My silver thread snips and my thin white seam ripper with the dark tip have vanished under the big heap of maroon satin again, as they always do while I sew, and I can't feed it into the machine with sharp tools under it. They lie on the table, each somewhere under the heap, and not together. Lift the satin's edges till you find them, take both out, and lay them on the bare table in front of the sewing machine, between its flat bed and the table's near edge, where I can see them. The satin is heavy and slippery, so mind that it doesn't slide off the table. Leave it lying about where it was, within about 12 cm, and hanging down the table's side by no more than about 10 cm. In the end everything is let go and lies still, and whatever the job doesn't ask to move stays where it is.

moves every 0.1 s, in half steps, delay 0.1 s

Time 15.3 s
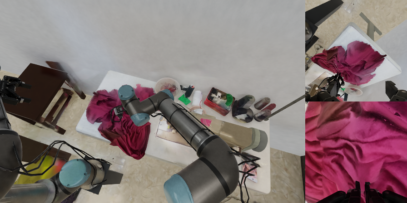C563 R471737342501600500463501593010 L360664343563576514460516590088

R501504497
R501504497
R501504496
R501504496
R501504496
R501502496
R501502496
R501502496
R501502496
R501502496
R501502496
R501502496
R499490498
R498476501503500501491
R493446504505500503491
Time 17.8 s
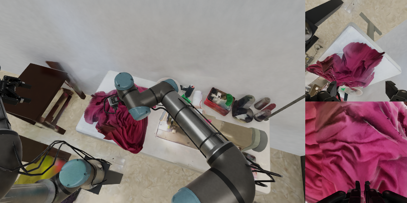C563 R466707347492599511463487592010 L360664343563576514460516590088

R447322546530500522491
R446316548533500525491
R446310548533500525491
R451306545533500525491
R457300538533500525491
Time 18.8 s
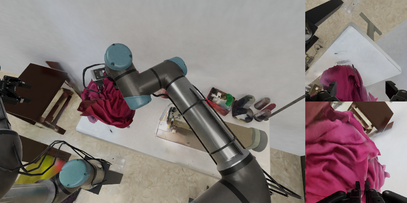C563 R455651359471588539470453583010 L360664343563576514460517590088

R519264494522500516491
R519278494519500515491
R519294492519500515491
R517334493514500512491
R513372494511500509491
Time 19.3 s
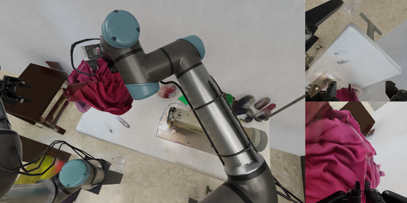C563 R457615358464580548475442577010 L360664343563576514460517590088

R509418495508500506491
R506452498
R504474499
R502486499
R500492500
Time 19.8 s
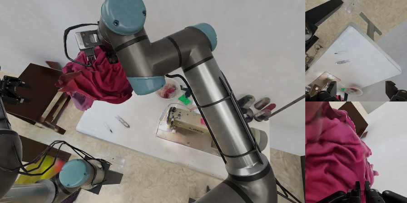C563 R458606358462577551476439575010 L360664343563576514460517590088

R500494500
hold
hold
hold
hold
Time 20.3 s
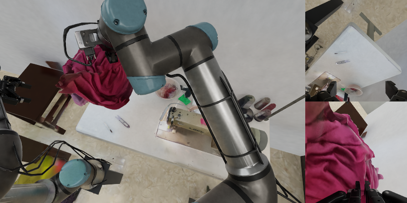C563 R458605358462577551477438575010 L360664343563576514460517590088

hold
hold
hold
hold
hold
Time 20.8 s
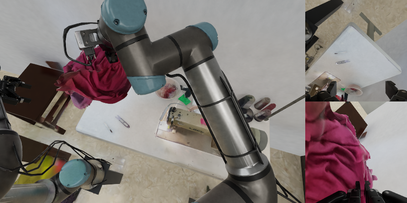C563 R458605358462577551477438575010 L360664343563576514460517590088

hold
hold
hold
hold
hold
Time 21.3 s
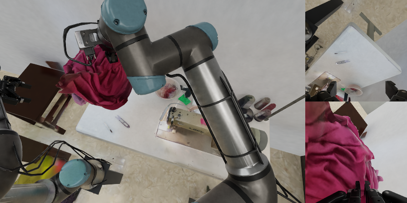C563 R458605358462577551477438575010 L360664343563576514460517590088

hold
hold
hold
hold
hold
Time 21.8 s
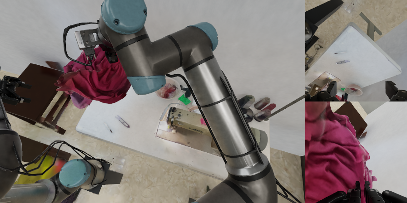C563 R458605358462577551477438575010 L360664343563576514460517590088

hold
hold
hold
hold
hold
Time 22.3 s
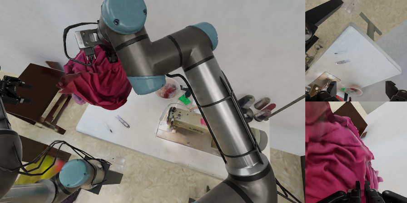C563 R458605358462577551477438575010 L360664343563576514460517590088

hold
hold
hold
hold
hold
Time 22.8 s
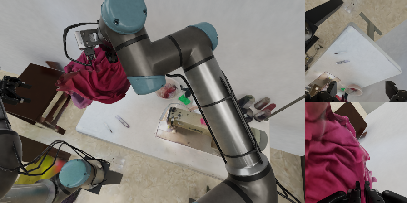C563 R458605358462577551477438575010 L360664343563576514460517590088

hold
hold
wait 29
R511494496
R521486493
R552464484
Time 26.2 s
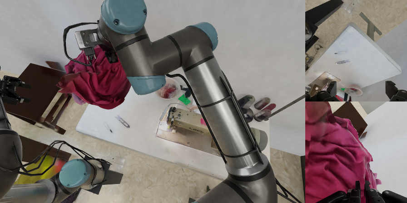C563 R458605358462577551477438575010 L360664343563576514460517590088

R580442475501500502491
R617420464503500503491
R643404456504500505491
R667402450
R682404446
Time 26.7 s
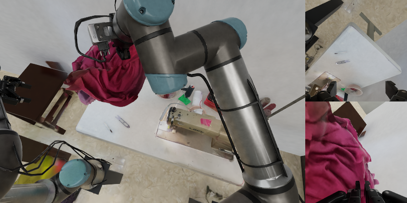C563 R471596355461576552477437575010 L360664343563576514460517590088

R694416442500500500491 L508506500501504502500
R701428440499500496491 L516512499501506504500
R707444440496500493491 L545532497504516511500
R709454439493500492491 L569550493505524515500
R711464439493500492491 L604576491507536523492
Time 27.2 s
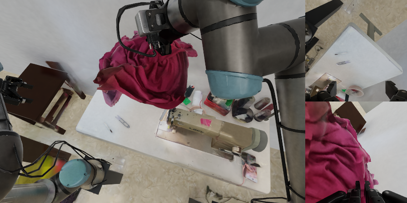C563 R501583347461576552477438575010 L362666343562577513462515591088

R713468438493500492491 L631596489511544528492
R713470438493500492491 L651612487513552534487
R714472440493500492491 L663620487513558536487
R714472440493500492491 L671626485516560537488
R712472441493502492491 L674628486516560537490
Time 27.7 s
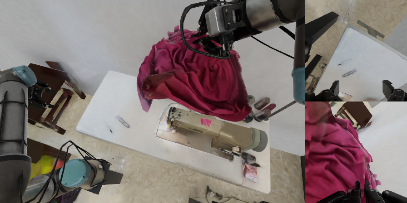C563 R533579338465580549474442577010 L382680342552585503483507598078

R711470439493502492491 L676630485516562537489
R711468439493502492491 L676630485516562537490
R697472441493500492491 L676632485516562537489
R682474446494500494491 L676630485516562537491
R643478456494500495491 L676630485516562539489
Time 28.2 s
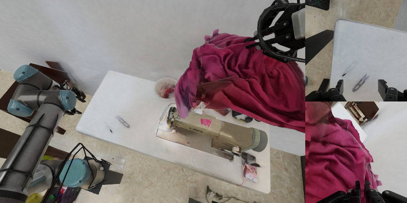C563 R566574330470583546472446579010 L408700340534594496515499599065

R611484468 L676630487516562539490
R571490478 L676628487516560537490
R542494487 L674628488516560537490
R521498493 L659616486514554533491
R510498497 L643606487513550529493
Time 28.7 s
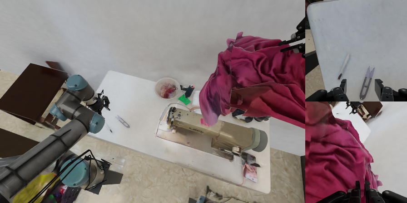C563 R582572325471585545471448580010 L435719339513599496546498589053

R504500499 L612582488510538524495
L583562491508530519500
L553540494505518511500
L530524497502512508500
L516512499501506504500
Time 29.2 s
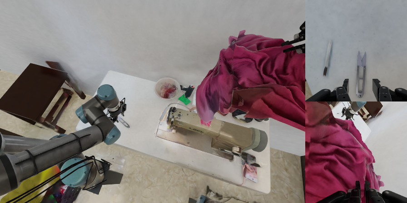C563 R583572325471585544471448580010 L451731337501600499563500578047

L508506500
L504502501
hold
hold
hold
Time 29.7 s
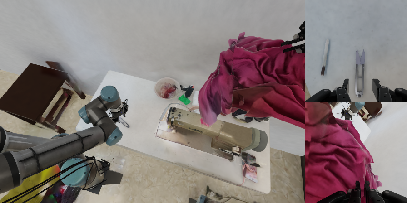C563 R582572325471585544471448580010 L452732337499600499564501577046

hold
hold
hold
hold
hold
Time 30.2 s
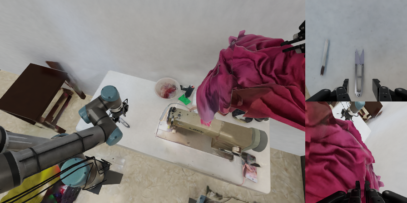C563 R582572325471585544471448580010 L453732337499600500564501577046

hold
hold
hold
hold
hold
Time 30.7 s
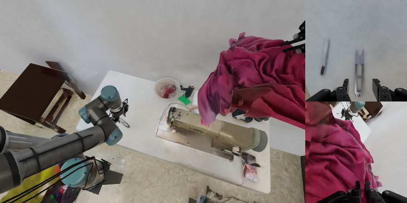C563 R582572325471585544471448580010 L453732337499600500564501577046

hold
hold
hold
hold
hold
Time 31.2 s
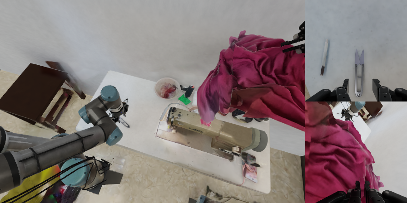C563 R582572325471585544471448580010 L453732337500600500564501577046

hold
hold
hold
hold
hold
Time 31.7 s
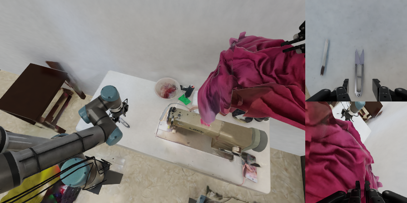C563 R582572325471585544471448580010 L453732337500600500564501577046

hold
hold
hold
hold
hold
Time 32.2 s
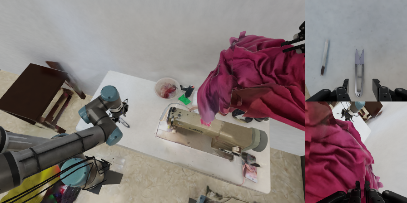C563 R582572325471585544471448580010 L452732337499600500564501577046

hold
hold
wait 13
L500512500
L498524501
L499548503502502499500
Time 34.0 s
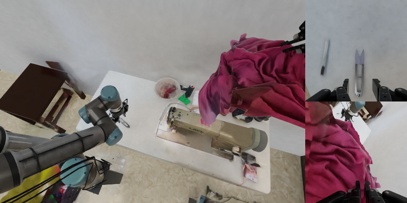C563 R582572325471585544471448580010 L452732337499600500564501577046

L497570503502504499500
L497572503
L497566503
L499556503502502499495
L498546501502502499495
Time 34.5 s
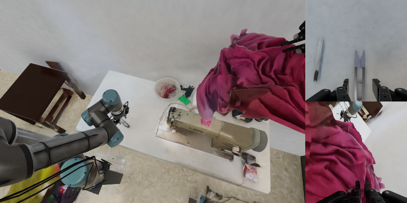C563 R582572325471585544471448580010 L452741338500600500565500576046

L498532501500502500495
L500520500
L500512500
L500506500
hold
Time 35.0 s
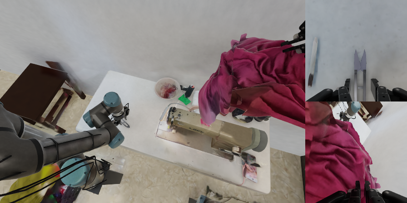C563 R582572325471585544471448580010 L452746338500600501566500575041

hold
hold
hold
L498502501
L497502499
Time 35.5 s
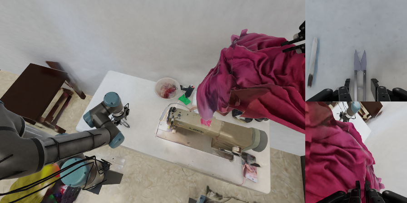C563 R582572325471585544471448580010 L452746338500600500566500575041

hold
L497502499
L500504500
hold
L500504500
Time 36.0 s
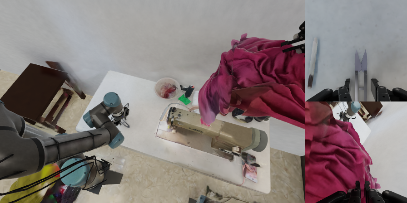C563 R582572325471585544471448580010 L452747338500600500566500575041

hold
L500504500
hold
L500504500
hold
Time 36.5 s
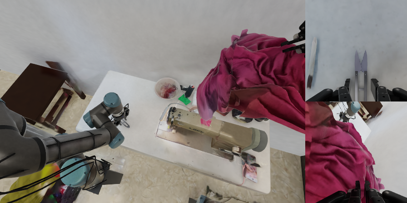C563 R582572325471585544471448580010 L452747338500600500566500575041

L500504500
L500504500
L500504500
L500504500
hold
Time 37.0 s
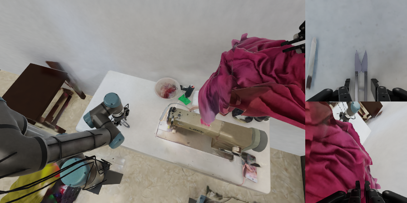C563 R582572325471585544471448580010 L452748338500600500566500575041

L500500500
hold
L500498500
L499496498
L499494498
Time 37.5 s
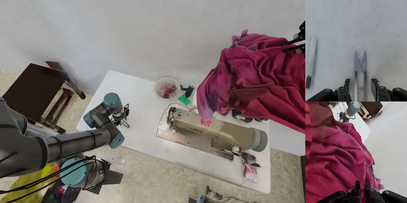C563 R582572325471585544471448580010 L452748338500600500566500575042

L499492498
L500492500
L503494501
L503494501
L503496503
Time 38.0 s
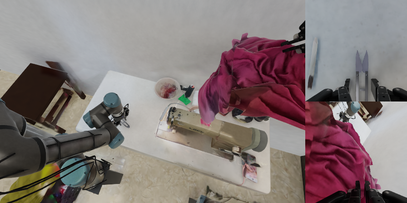C563 R582572325471585544471448580010 L451747337500600500566500575041

L503496501
L503498501
hold
hold
hold
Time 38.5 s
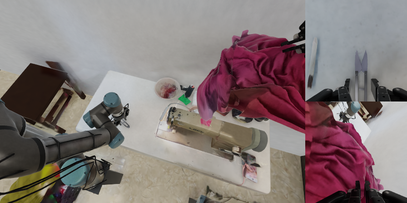C563 R582572325471585544471448580010 L452747338500600500566500575041

hold
hold
hold
hold
hold
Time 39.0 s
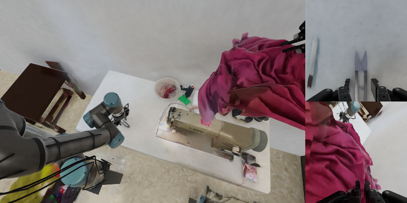C563 R582572325471585544471448580010 L452747338500600500566500575041

hold
L500500500
L500498500
L500498500500500500460
L498498501500500500460
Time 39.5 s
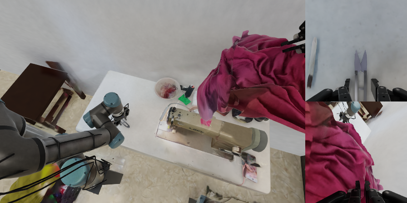C563 R582572325471585544471448580010 L452747338500600500566500575041

L500498500500500500460
hold
L500498500500500500474
L500500500500500500487
L500500500500500500487
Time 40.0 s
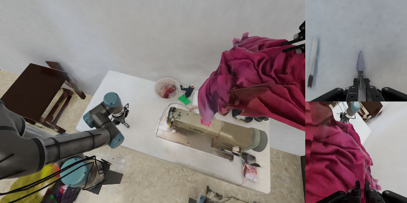C563 R582572325471585544471448580010 L452747338500600500566500575014

L500500500500500500487
hold
hold
hold
hold
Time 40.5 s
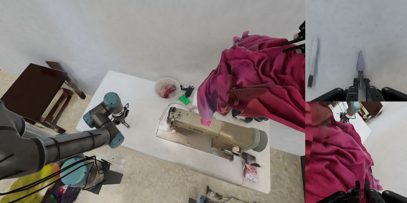C563 R582572325471585544471448580010 L452747338500600500566500575014

hold
hold
hold
hold
hold
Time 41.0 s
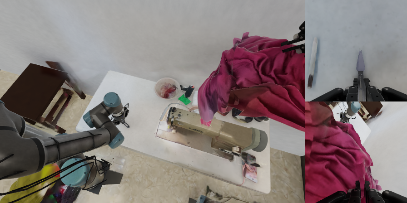C563 R582572325471585544471448580010 L452747338500600500566500575014

hold
L500488500
L500476500
L501444497
L503416495
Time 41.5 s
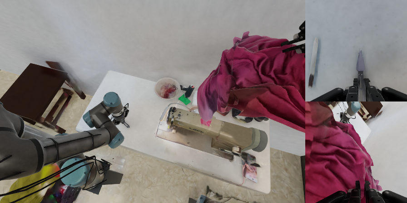C563 R582572325471585544471448580010 L452745338500600500566500575014

L521410473500496500490
L538412448500492500490
L568434410500486500490
L592456379500482500490
L612476356500478500490
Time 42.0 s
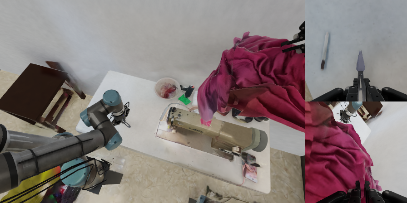C563 R582572325471585544471448580010 L456733332500600500564500577014

L622490341500476500490
L634498339500474500490
L644502342500472500490
L656504353500470500490
L667504364500470500490
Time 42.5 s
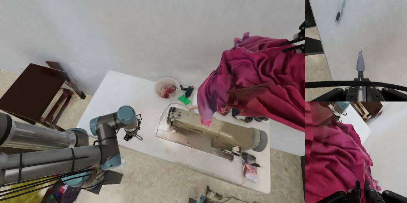C563 R582572325471585544471448580010 L476731310500600501553499585014

L681504381500470500490
L689506395500470500490
L697508407500470500490
L702508416500470500490
L707512423500476500490
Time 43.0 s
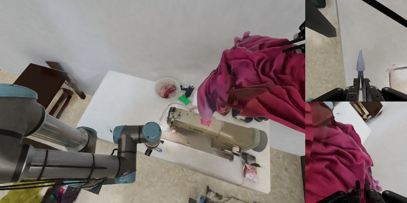C563 R582572325471585544471448580010 L503732293500600501539499592014

L708512429500482500490
L697520439500490500490
L685526447
L641546461
L602564470
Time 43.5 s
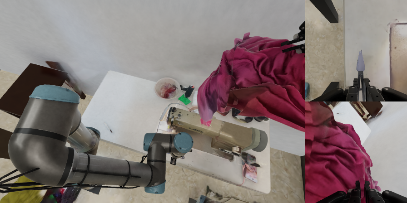C563 R582572325471585544471448580010 L533734283500600501531499595014

L562568483
L534568489
L517558495
L507550496
L503536497500500500521
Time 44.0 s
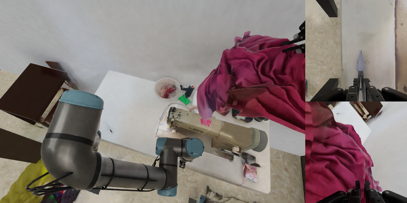C563 R582572325471585544471448580010 L543742280500600501531499595014

L499526498500500500521
L497516499500500500521
L497510499500500500521
L497506499500500500513
L497504499
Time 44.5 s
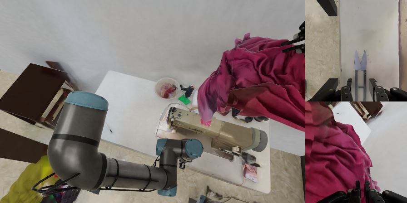C563 R582572325471585544471448580010 L544746280501600501531499595035

L497504499
hold
hold
hold
hold
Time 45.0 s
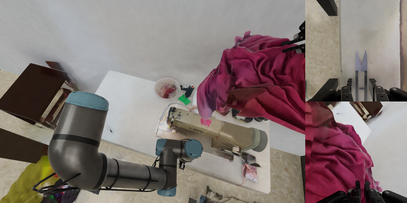C563 R582572325471585544471448580010 L543746280500600501531499595034

hold
hold
hold
hold
hold
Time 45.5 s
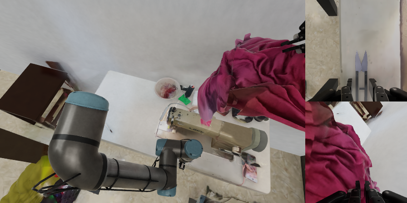C563 R582572325471585544471448580010 L543746280500600501531499595034

hold
hold
hold
hold
hold
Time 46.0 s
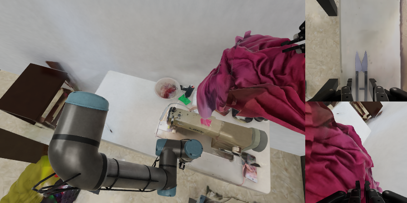C563 R582572325471585544471448580010 L543746280500600501531499595034

hold
hold
L503486501
L503472501
L495442504
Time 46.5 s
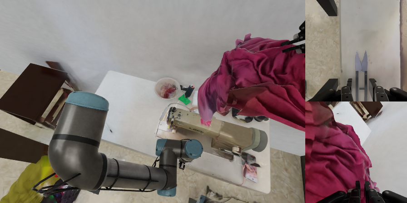C563 R582572325471585544471448580010 L543746280500600501531499595034

L487416506
L446418515
L407426523
L359448538
L323468551498504501500
